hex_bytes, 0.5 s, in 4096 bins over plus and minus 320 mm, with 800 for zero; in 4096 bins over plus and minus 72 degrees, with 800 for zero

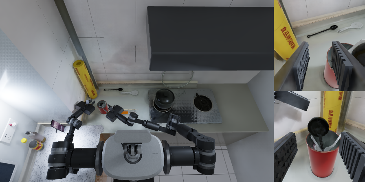R -247 1245 586, -75 25 61, 63 0 78, 47. L -382 1233 641, 37 46 81, 91 -1 -41, 26. Camera 1444, 1 85 52, 100 -2 0

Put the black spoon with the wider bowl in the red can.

86A8356EC800800800664800800800800800800B05
